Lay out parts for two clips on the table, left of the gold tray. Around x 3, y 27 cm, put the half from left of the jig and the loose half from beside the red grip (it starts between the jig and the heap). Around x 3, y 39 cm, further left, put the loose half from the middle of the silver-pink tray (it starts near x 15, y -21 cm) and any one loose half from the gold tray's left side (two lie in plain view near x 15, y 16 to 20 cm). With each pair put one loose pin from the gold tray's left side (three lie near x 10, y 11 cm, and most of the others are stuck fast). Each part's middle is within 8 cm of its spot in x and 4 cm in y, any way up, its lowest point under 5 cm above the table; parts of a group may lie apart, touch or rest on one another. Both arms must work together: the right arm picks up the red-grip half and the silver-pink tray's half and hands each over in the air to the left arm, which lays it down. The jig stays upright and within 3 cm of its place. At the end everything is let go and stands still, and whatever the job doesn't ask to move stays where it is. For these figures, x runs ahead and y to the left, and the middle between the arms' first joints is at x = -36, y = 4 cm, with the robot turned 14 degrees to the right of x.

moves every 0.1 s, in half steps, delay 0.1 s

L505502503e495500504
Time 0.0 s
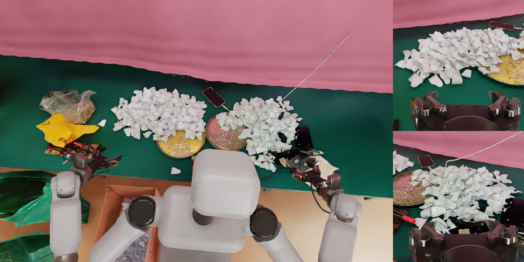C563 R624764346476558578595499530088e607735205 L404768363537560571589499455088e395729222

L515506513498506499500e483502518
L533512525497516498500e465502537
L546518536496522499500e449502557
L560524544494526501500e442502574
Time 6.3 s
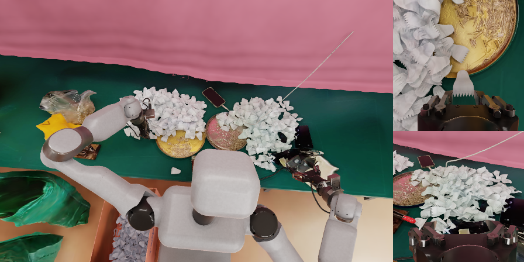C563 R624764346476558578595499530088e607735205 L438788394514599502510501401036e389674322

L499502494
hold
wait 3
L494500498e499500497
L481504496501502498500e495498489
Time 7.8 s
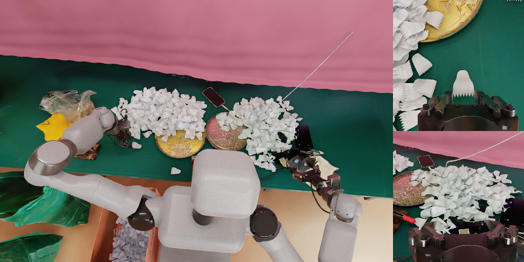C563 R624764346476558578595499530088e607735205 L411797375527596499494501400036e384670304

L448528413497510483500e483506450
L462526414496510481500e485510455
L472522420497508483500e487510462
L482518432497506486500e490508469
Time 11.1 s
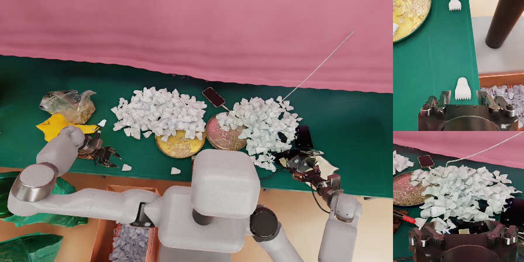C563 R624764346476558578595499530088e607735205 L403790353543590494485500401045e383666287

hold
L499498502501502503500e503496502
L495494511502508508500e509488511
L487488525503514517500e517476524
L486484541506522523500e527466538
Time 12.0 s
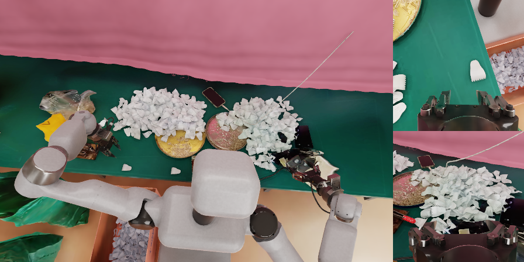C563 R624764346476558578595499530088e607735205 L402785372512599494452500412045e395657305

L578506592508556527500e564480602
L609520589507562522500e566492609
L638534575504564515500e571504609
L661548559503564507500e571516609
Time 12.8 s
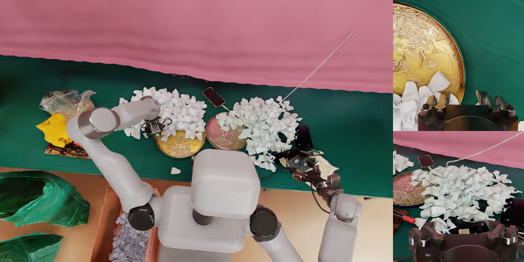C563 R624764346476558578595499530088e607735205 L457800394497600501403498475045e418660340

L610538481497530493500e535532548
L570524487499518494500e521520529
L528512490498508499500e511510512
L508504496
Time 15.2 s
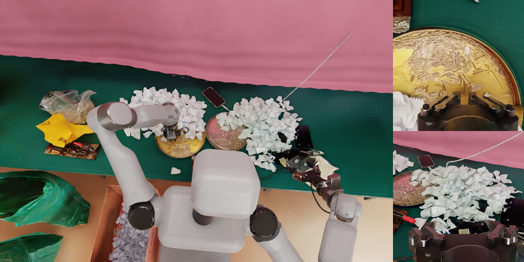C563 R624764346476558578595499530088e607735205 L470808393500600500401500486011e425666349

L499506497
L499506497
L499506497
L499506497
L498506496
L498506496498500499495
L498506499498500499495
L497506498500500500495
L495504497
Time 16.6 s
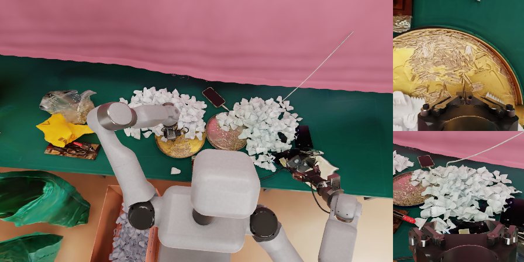C563 R624764346476558578595499530088e607735205 L470808393500600500401500486001e424665348

L491436499
L484406499
L488434504
L496476502
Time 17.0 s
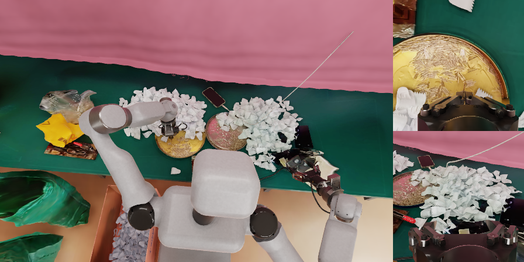C563 R624764346476558578595499530088e607735205 L468795393500600501401500486001e422661343

L498500496
hold
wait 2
L488500497500496500500e498498496
L458504493499488502500e490492486
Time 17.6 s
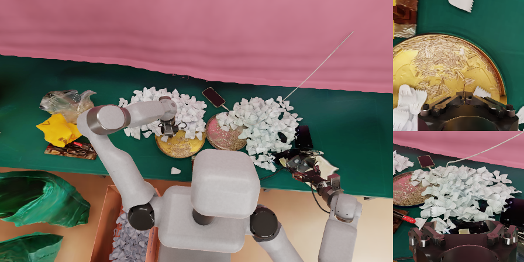C563 R624764346476558578595499530088e607735205 L467795392500600500401500485001e421659340

L420510489499476502500e481486475
L385514480501464503500e473482462
L361518465501454503500e465478452
L351520451499448502500e462478445
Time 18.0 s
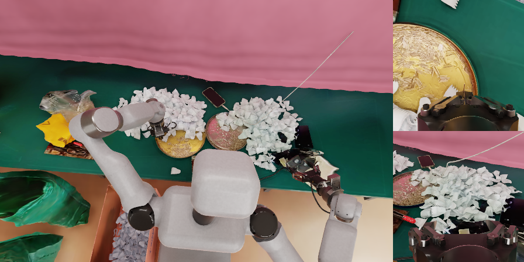C563 R624764346476558578595499530088e607735205 L443798387499600500409499458001e415656333

L347520436499444502500e460482441
L355522425500442500500e460484438
L371524416501444498500e461488440
L391522415500450500500e465492445
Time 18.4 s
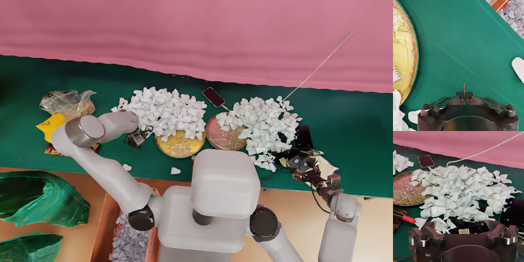C563 R624764346476558578595499530088e607735205 L415803373499600500433499426001e408653322

L417520423498458499500e471496454
L443516439499468497500e478498465
L467510460501480498500e487498477
L487504484500492500500e494498488
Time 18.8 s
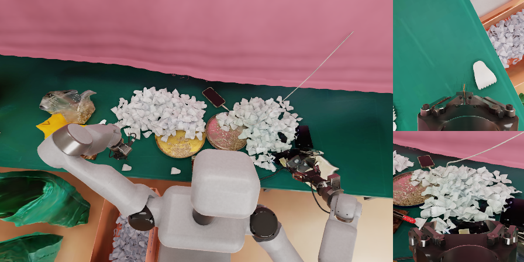C563 R624764346476558578595499530088e607735205 L405805363500600500448500415001e404652316

hold
hold
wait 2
L502504501
L502508501
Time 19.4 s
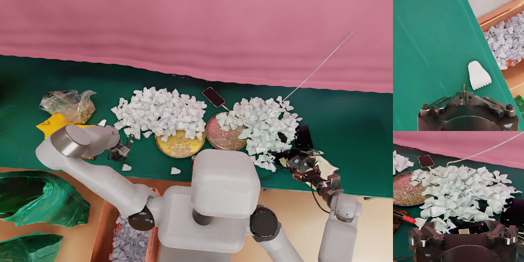C563 R624764346476558578595499530088e607735205 L405806362500600500448499414001e403652316

L501510498
L500510500
L500510500
L500508500
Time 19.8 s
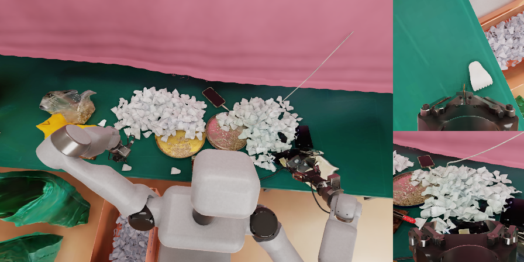C563 R624764346476558578595499530088e607735205 L405808362500600499449499414001e403653316

L500504500
hold
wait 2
L500500500500500500511
L500498500500500500511
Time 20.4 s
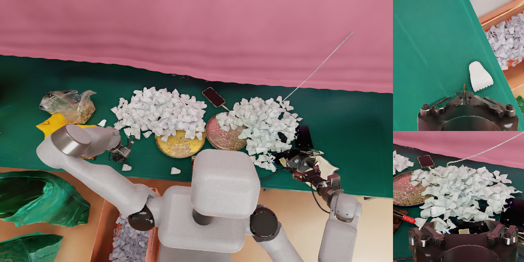C563 R624764346476558578595499530088e607735205 L405808362500600499449499414006e403653316

L500478500500500500509
L500456500
L499422502
L500400500
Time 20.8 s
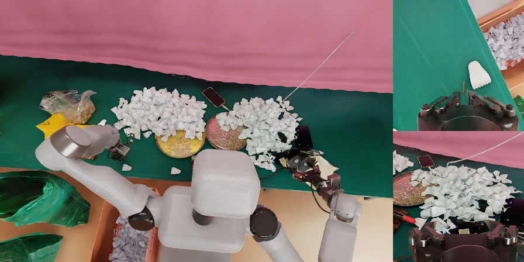C563 R624764346476558578595499530088e607735205 L405797362500600499449499414011e406649312

L498434503
L498478503
L501500496
hold
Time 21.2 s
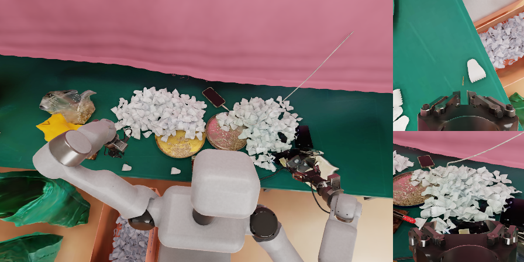C563 R624764346476558578595499530088e607735205 L405792362500600499449499414011e409644307

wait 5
L502498504503498499500e501498498
L510498514504494498500e505498503
L520496531506490499500e511498512
L532496549510486500500e517496524
L541496560511480498500e523496530
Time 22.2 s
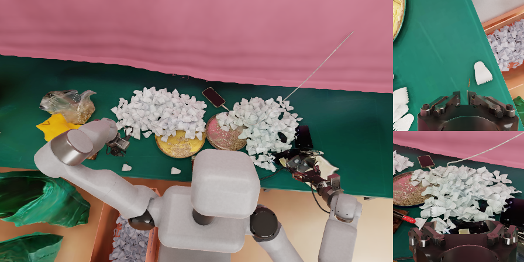C563 R624764346476558578595499530088e607735205 L410791369501600505458505410011e412644310

L551498564511476498500e528498536
L556500570511474498500e532498541
L565502569509472497500e536500547
L571506563509470497500e539502549
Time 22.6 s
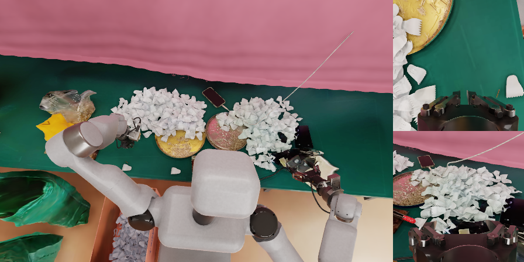C563 R624764346476558578595499530088e607735205 L420790381502599512476512404011e417644316

L576510555507470497500e541504550
L580516543502470497500e543508551
L582522532501468496500e541512553
L582526518495470497500e543514551
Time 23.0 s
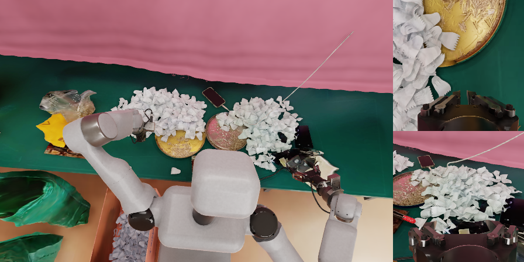C563 R624764346476558578595499530088e607735205 L436793391501599516501516401011e425645326

L582530501492472497500e541516550
L581532492491474499500e539518546
L575534479488476499500e537520542
L570530473487478498500e534520538
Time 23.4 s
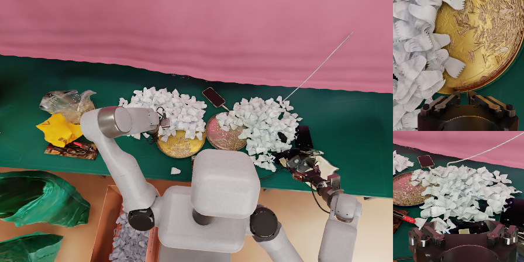C563 R624764346476558578595499530088e607735205 L452799389500600509522509403011e433648335

L561526471487482498500e529518532
L550522473488486499500e524516526
L537518477492490502500e518514520
L522510486494496501500e511508512
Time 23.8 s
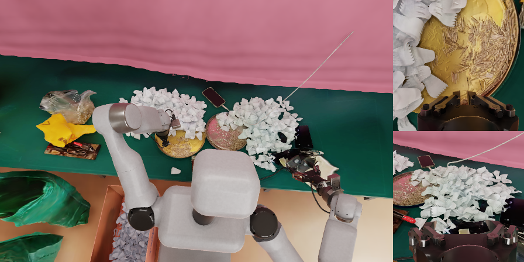C563 R624764346476558578595499530088e607735205 L462803383500600501534501406011e438650340

L511504495e504504505
hold
hold
hold
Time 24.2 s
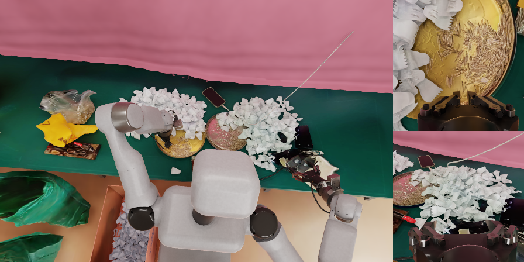C563 R624764346476558578595499530088e607735205 L463804382500600500534500406011e439651341

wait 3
L500504500
L500508500
L500510500
L502510501500498500500
L503510502
L502510501
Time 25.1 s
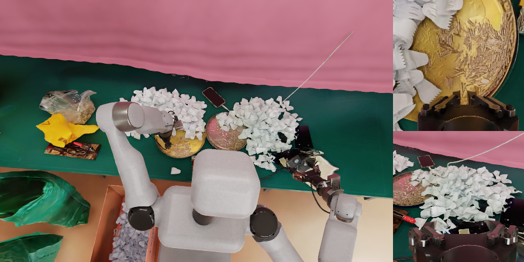C563 R624764346476558578595499530088e607735205 L464806382500600500535500406011e439653343

L502510501
L502510501
L502510501
L502510501500498500500
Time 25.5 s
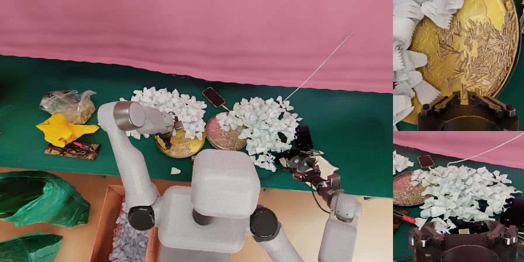C563 R624764346476558578595499530088e607735205 L464808382500600500535500406011e439654344

L502508501
L502506501
L502506501
L502506501
L500506500
L501506498
L501506498
L501506498
L500506500
L500506500
L501506498
L501506498
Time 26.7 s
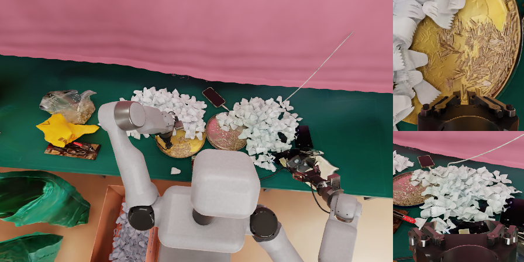C563 R624764346476558578595499530088e607735205 L464808382500600499536500407010e439654344

L501506498
L501506498
L501506498
L500506500501500498495
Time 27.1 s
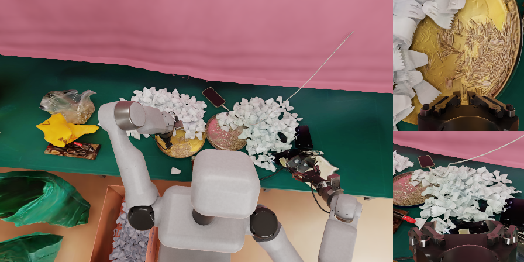C563 R624764346476558578595499530088e607735205 L464808382500600499536500407010e439654344

L500506500501500498495
L501506496500500500495
L500504493
L500504493
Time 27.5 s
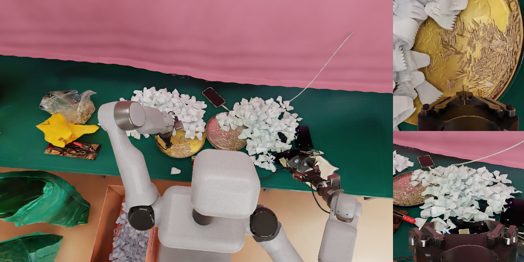C563 R624764346476558578595499530088e607735205 L464808383500600501536501407001e439654344

L500504493
L500504493
L500490493
L500476493
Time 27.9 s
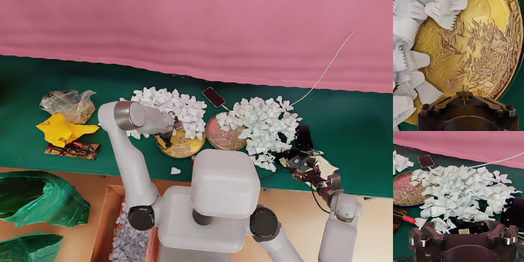C563 R624764346476558578595499530088e607735205 L464808383500600500536500407001e439653342

L492436497
L484406499
L487434505
L494478505
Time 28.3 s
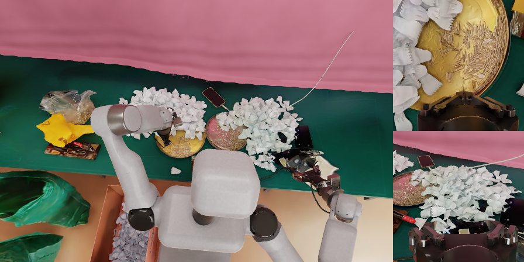C563 R624764346476558578595499530088e607735205 L462795382500600500536500407001e438647336

hold
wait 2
L494500501500502500500e497500498
L484502506503508502500e494500498
L472506510506516502500e489500495
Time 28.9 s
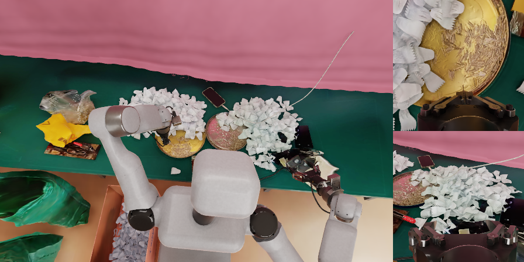C563 R624764346476558578595499530088e607735205 L460795383499600502531502405001e436646334

L460508509508524503500e486500493
L449510507507530505500e480500491
L447514500507536505500e477500491
L445516491505540503500e475500490
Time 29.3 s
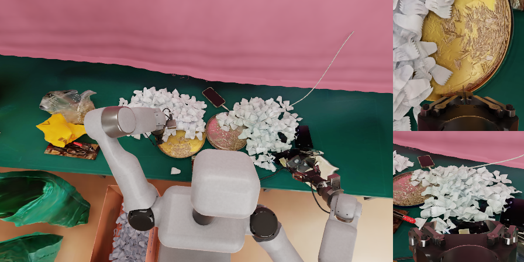C563 R624764346476558578595499530088e607735205 L450798384497600508506508401001e432646333

L449518479503542502500e475500487
L452518472499542502500e472502488
L455518459494542501500e474502489
L460518453493542500500e475502487
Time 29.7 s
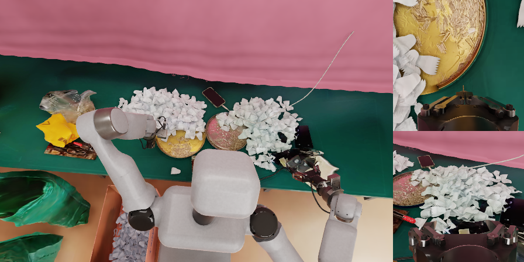C563 R624764346476558578595499530088e607735205 L440801378499600507474506404001e427647331

L466518447493538500500e476502489
L471516446491534499500e480502491
L478514451491528499500e484502491
L482510463493520500500e487502494
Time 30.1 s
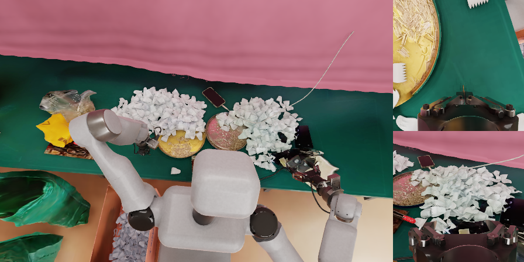C563 R624764346476558578595499530088e607735205 L435804369500600502453502412001e424647329

L491504477496512499500e492500497
L497500491e497500498
hold
hold
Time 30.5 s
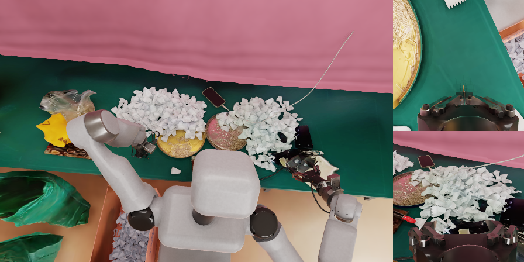C563 R624764346476558578595499530088e607735205 L434805367500600500448500414001e423648329

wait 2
L500504500
L500508500
L500512500
L500512500
L499510502
